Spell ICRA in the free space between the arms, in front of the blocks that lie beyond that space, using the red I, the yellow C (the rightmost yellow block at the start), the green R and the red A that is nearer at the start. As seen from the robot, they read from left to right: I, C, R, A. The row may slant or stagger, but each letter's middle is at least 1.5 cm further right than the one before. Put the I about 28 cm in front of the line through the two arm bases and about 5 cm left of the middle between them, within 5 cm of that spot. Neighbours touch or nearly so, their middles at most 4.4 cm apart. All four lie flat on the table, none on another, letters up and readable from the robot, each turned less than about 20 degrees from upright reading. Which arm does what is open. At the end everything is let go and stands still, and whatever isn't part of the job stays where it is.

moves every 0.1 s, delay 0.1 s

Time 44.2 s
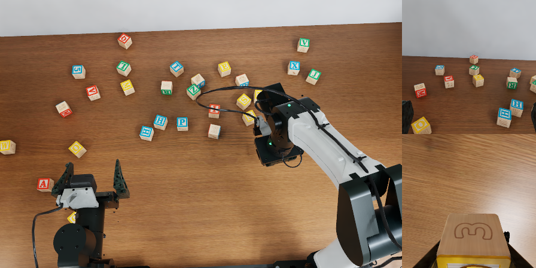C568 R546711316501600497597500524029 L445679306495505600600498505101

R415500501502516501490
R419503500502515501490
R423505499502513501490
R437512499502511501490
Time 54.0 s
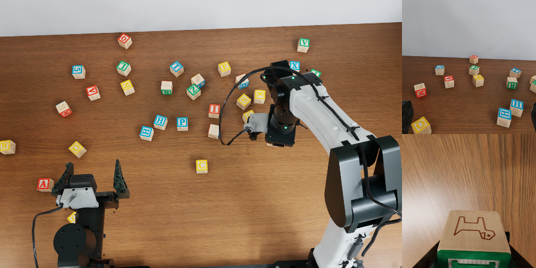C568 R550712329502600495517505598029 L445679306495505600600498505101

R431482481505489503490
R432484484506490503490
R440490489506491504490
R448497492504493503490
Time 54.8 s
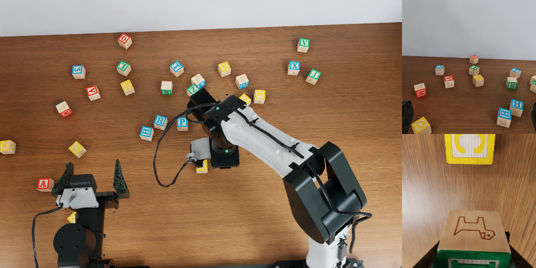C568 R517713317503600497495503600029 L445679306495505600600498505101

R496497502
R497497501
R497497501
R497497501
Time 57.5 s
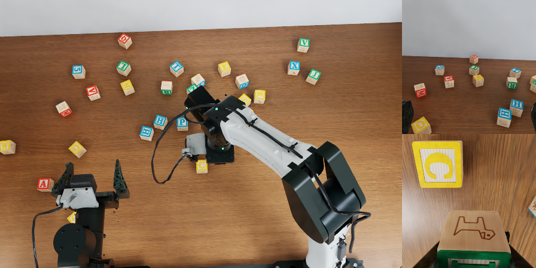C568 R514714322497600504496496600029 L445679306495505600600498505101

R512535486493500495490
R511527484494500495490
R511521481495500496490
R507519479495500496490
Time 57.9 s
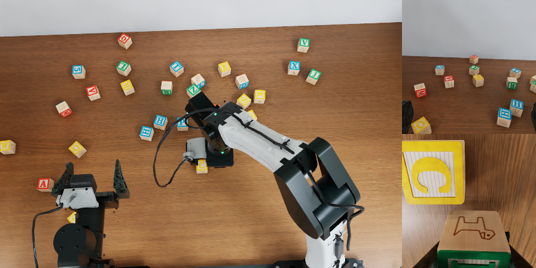C568 R514720321498600503496497600029 L445679306495505600600498505101

R502516479496500496490
R498514486497500497490
R498514491497500497490
R502514493496501497490
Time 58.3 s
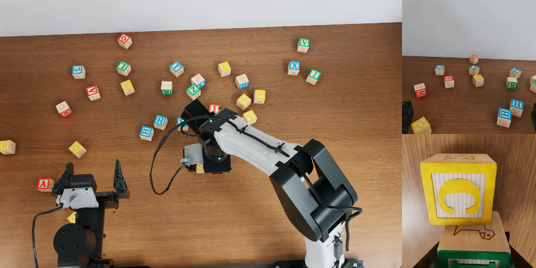C568 R512722318498600502495498600029 L445679306495505600600498505101

R504513494496501497490
R503510495497501497490
R503508496498500498490
R503508496498500498490
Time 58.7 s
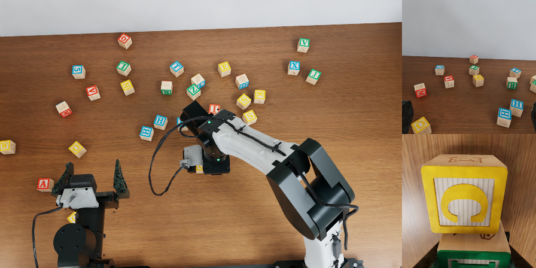C568 R512723317499600501495499600029 L445679306495505600600498505101

R504508496498500498490
R503508496498500498490
R503506497
R502504498
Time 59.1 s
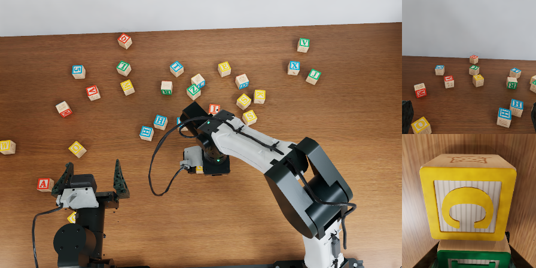C568 R512725316500600500495500600029 L445679306495505600600498505101

R502502498
R502501498
R502501498
R502501498
R502501498
R502501499
R502501499
R502501499
R501501499
hold
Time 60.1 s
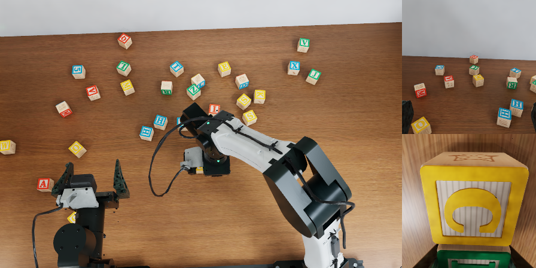C568 R513725316501600499495501600029 L445679306495505600600498505101

hold
hold
R501500500500500500532
R500500500500500500532
R500500500500500500520
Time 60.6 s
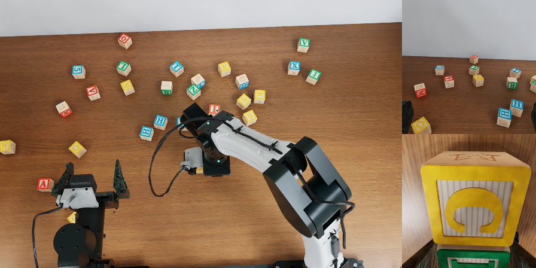C568 R513725316501600499495501600049 L445679306495505600600498505101

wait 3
R495482506503500502500
R489465513506500505500
R488450514507500506500
R487437515509500507500
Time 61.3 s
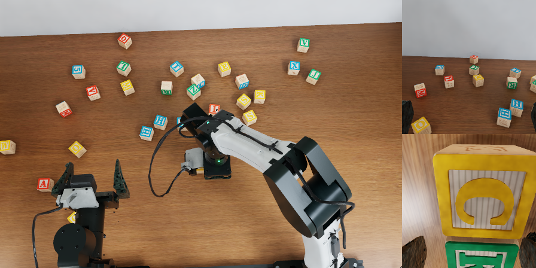C568 R513724315502600497495503600059 L445679306495505600600498505101

R493436524507502507500
R497442533505504506500
R502463553502507507500
R507483570500510507500
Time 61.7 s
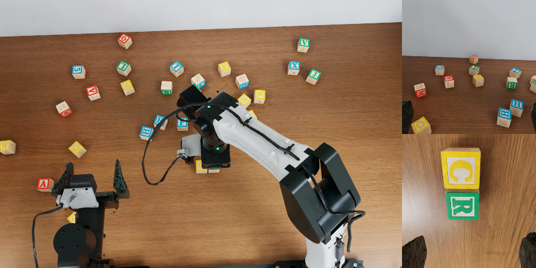C568 R512707320499600500498500600059 L445679306495505600600498505101

R509500579499511508500
R508506578499510508500
R503504568501508509500
R499504560503506509500
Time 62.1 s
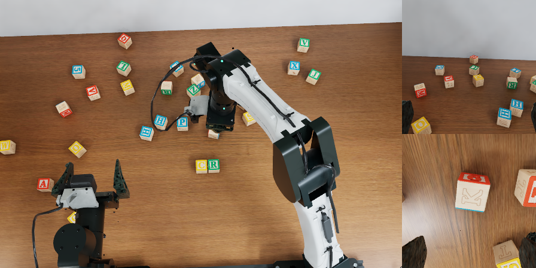C568 R515708345494600499512502599059 L445679306495505600600498505101

R498508538502503507500
R497511522502501506500
R498505511501500504500
R499499508501500504500
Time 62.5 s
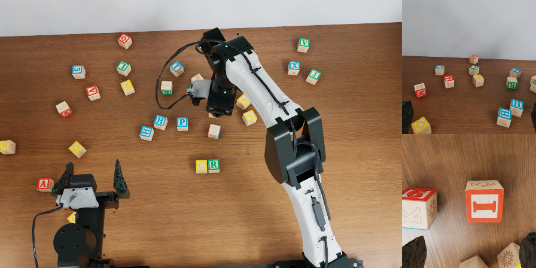C568 R515712355490599500517502599059 L445679306495505600600498505101

R501499506
R501498506
R502499507
R502498507
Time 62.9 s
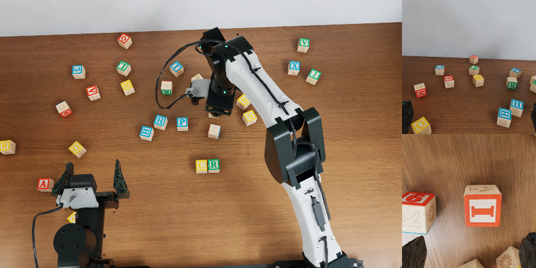C568 R514712355489599500516502599059 L445679306495505600600498505101

R502498507
R501497505
R500497502
hold
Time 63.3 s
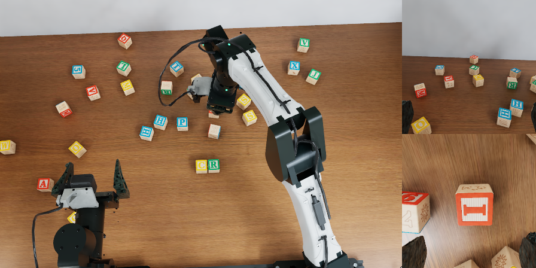C568 R515712357487599500517502599059 L445679306495505600600498505101

hold
hold
R499507500501498500500
R498515499501496500500
R498525497499497499500
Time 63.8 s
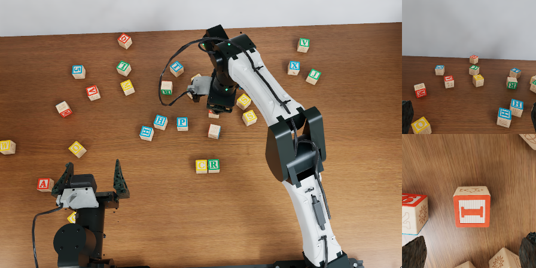C568 R514713358486599502516500599059 L445679306495505600600498505101

R499534491497498498500
R498532492497499498500
R500530489496499497500
R500524492496499498500
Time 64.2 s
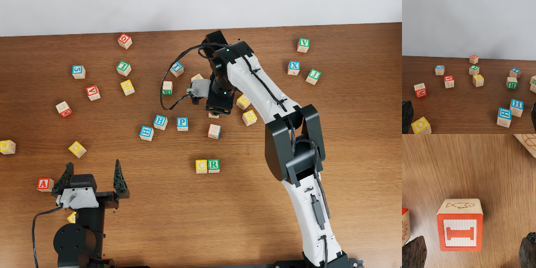C568 R514719359485599504514499599059 L445679306495505600600498505101

R499521495497500498500
R499517495497500498500
R499512495
R498506496
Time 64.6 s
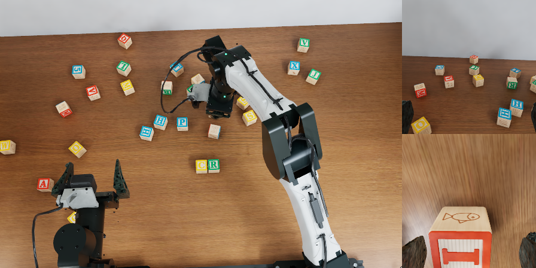C568 R514724359486599501514501599059 L445679306495505600600498505101

R498503497
R498503497
R498503497
R498503497
R498503497
R498503497
R498503497
R500503497
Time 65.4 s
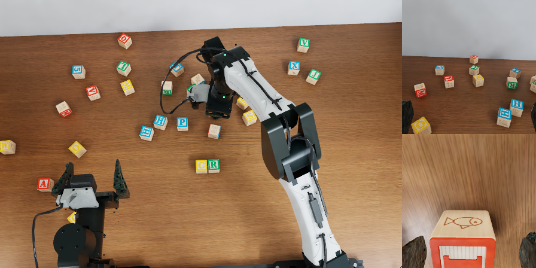C568 R513724359486599501514501599059 L445679306495505600600498505101

R501503498
R502503498
R502502499
R502502499
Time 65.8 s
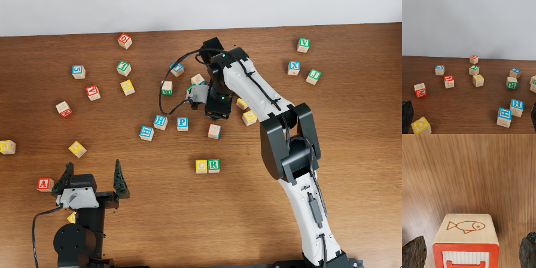C568 R513725358487599501514501599059 L445679306495505600600498505101

R502502499
R501501499
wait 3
R500500500500500500460
R500500500500500500460
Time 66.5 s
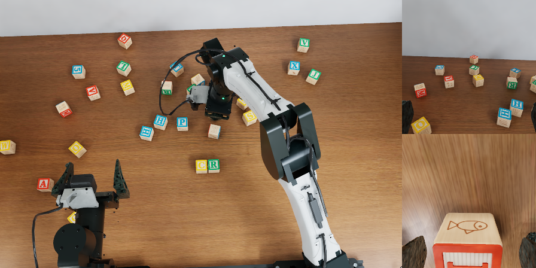C568 R513725358487599501514501599049 L445679306495505600600498505101

R500500500500500500475
R500500500500500500486
R500499500500500500486
R500499500500500500486
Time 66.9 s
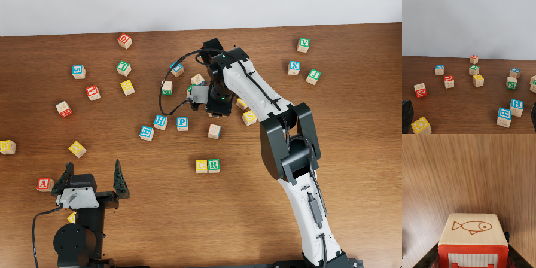C568 R513725358487599500514501599029 L445679306495505600600498505101

R498483505503500501490
R496467509506500503490
R496454510506500503490
R494441511507499504490
R491437496507498504490
R489442478506496503490
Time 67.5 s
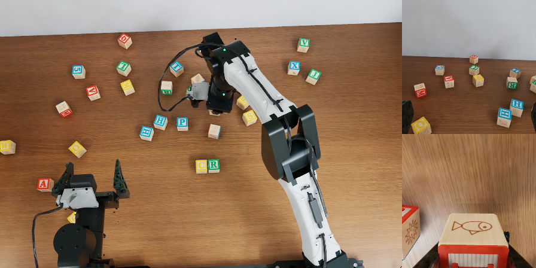C568 R514718357488599499514503599029 L445679306495505600600498505101

R485451451503493502490
R482458434503491502490
R480466429504491503490
R481471430504491503490
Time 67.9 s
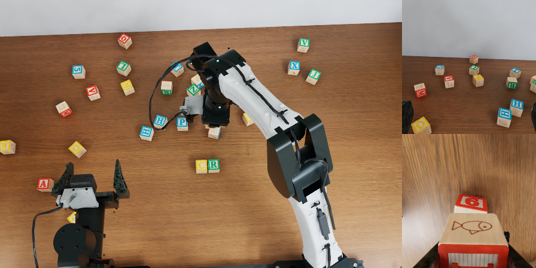C568 R510710340490599496506505600029 L445679306495505600600498505101

R485477440504493503490
R487481450504495503490
R491486469504498504490
R494490482504499504490
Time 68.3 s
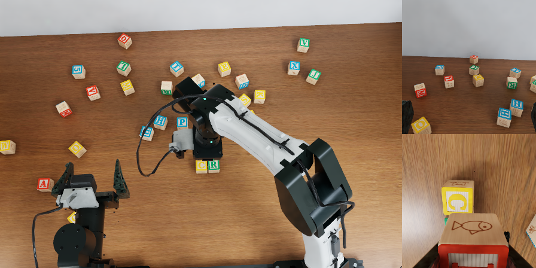C568 R504708318490599494496505600029 L445679306495505600600498505101

R497489494505501504490
R498486499504501503490
R498482502505500504490
R497481503505500504490
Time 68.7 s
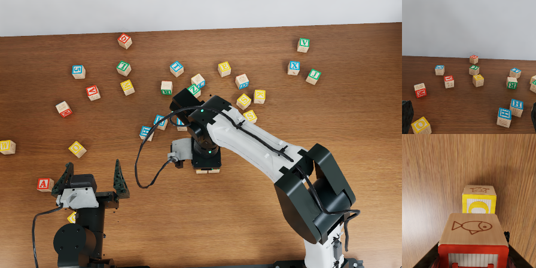C568 R504710315491599494496506600029 L445679306495505600600498505101

R497481503505500504490
R497481503505500504490
R497484502504500504490
R498491501502500503490
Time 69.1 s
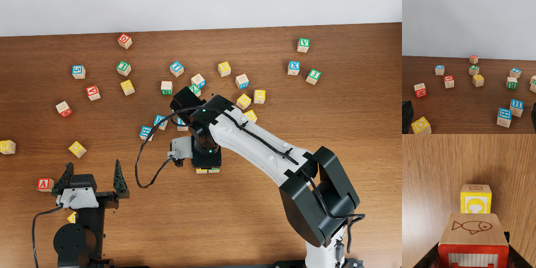C568 R504707315489599497496503600029 L445679306495505600600498505101

R499498500
R500502499
R500502499
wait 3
R492505498
R484508497
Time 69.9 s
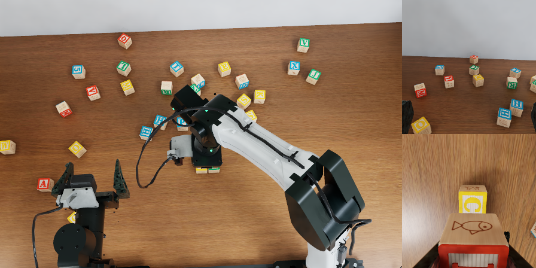C568 R503705316487599499496501600029 L445679306495505600600498505101

R476514495
R471521495
R474529498
R479532501
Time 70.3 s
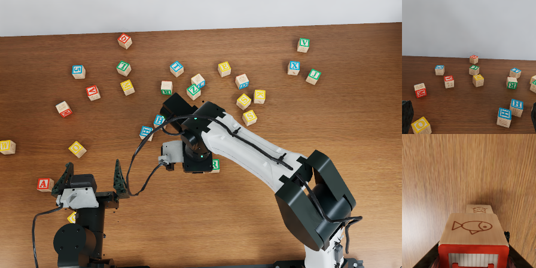C568 R497709313487599499494501600029 L445679306495505600600498505101

R488534503
R496538502
R502537497497501496490
R505534495496500495490
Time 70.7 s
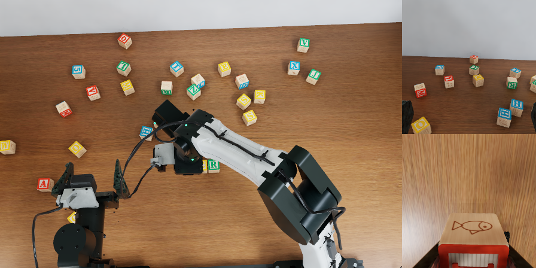C568 R492717315484599501495498600029 L445679306495505600600498505101

R507525499497500496490
R510520502498500497490
R511518503498500497490
R511518502498500497490
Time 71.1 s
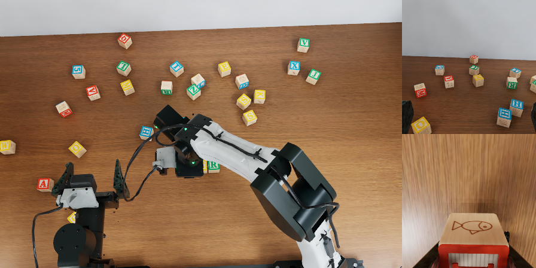C568 R493721314485599500496499600029 L445679306495505600600498505101

R509515503498499497490
R508514503498500497490
R508512503498500497490
R507512503498500497490
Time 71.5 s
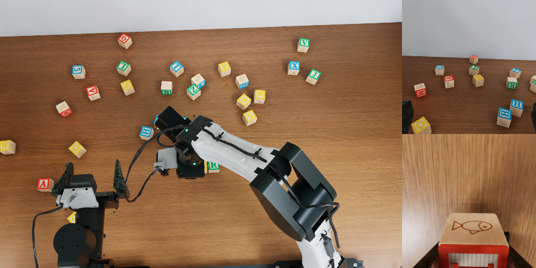C568 R493722314485599500495499600029 L445679306495505600600498505101

R507512503498500497490
R507512502498500497490
R506511502498500497490
R504506501
R502502501
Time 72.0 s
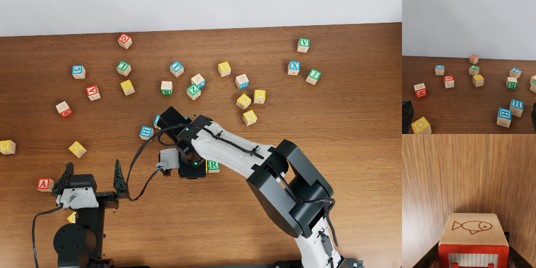C568 R495725314487599498495501600029 L445679306495505600600498505101

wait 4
R500500502
R499500502
R499500502
R499500502
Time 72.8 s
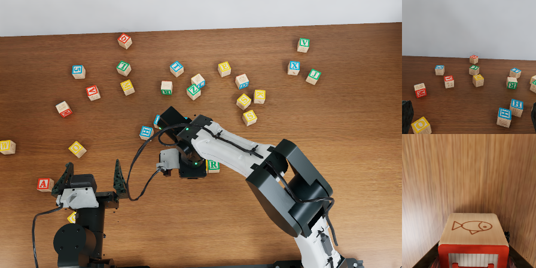C568 R495725314487599498495501600029 L445679306495505600600498505101

hold
R500500501501500500530 L494503500494499507461
R500500501500500500530 L489506500489497513461
R494482506503500503519 L479509500479496525480
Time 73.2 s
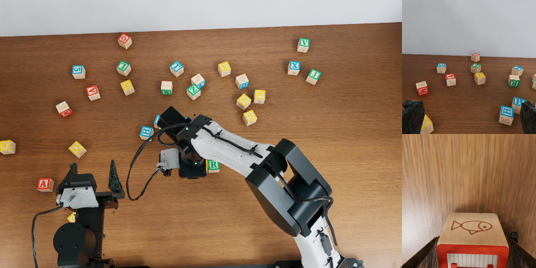C568 R495726315488599498495502600048 L443681306494510599600501506072

R487462510506500507500 L474507501473498534500
R487447510507499507500 L468508501467503541500
R491438507506499507500 L467509501463508543500
R513438504506499505500 L466510502460515542500
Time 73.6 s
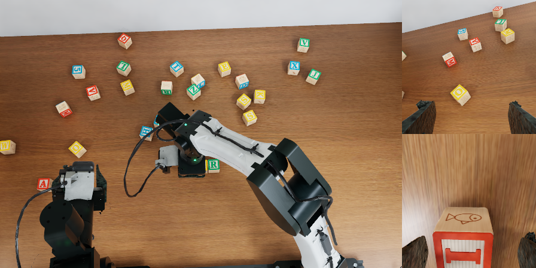C568 R495721316489599498496502600057 L434688306481541589595532505062

R533444503506500503500 L466509503458520540500
R559459500504500499500 L463510503457525536500
R576476494502499496500 L461510502456529532500
R582485493502497495500 L457511502456533526500
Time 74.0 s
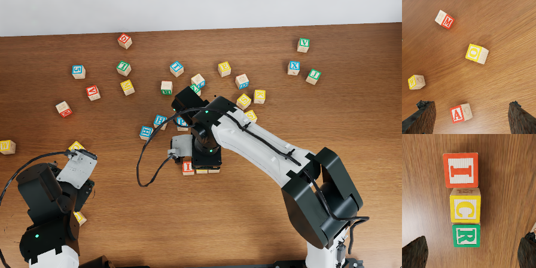C568 R507708317488599500498500600057 L423695305477574563578553466062

R581485494503496496500 L456513502456537521500
R579484495504494497500 L456514502458541514500
R578485495504494497500 L456516502459544508500
R578488495502493497500 L460520502465541502500
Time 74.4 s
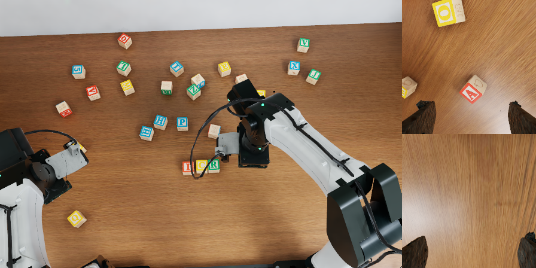C568 R536705317494600500502500600057 L411703305483595525551530420062

R578491494501492497500 L464523502471538497500
R577494494501491497500 L475521501481528497500
R575496493501491497500 L484519501489520498500
R564498492501491497500 L492510500495512500500
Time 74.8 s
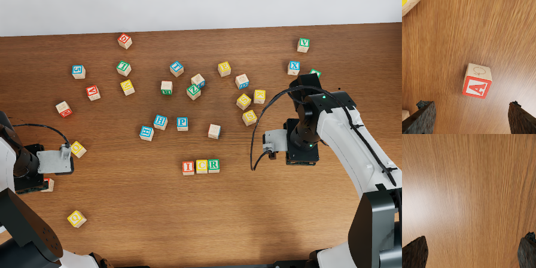C568 R564703318498600500503501600057 L402711306491600500522502402062

R554500492500490498500 L493504500498507501500
R534503492500491499500 L494500500499503501500
R521506493500492499500 L494500500
R507506494500493500500 L495500501
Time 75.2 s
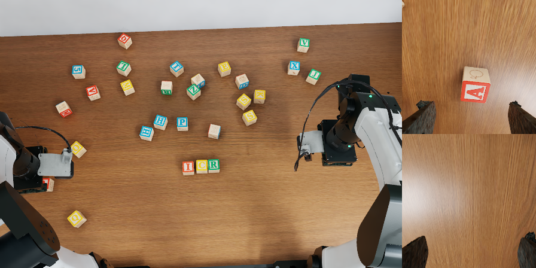C568 R582704317500600499500501600057 L401713305492600497514499401062

R501505494499495500500 L495500501
R498504494499497500500 L496500501
R498504494 L497500500
R497503494
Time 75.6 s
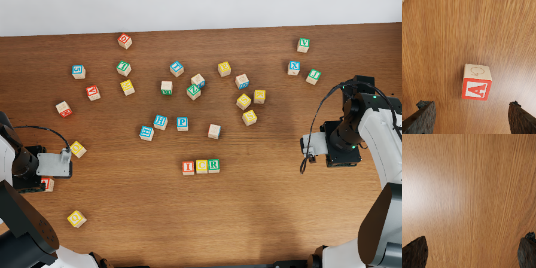C568 R583704317500600499496501600057 L400713305491600497514498401062

R497503494
R498501496
R498499498
R498498500
